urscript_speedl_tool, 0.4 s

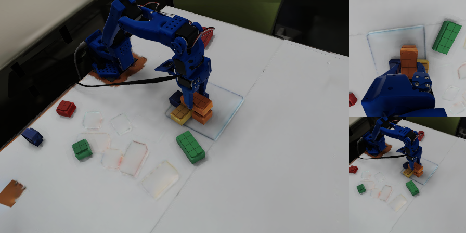R -5 484 405, 7 100 -3, -67 2 -74, 30. Camera 536, -9 80 59, 99 11 0

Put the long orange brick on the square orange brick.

speedl(in_tool([-0.009, 0.000, 0.009, 0.00, -0.04, 0.00]), a=5)
rq_move(255)
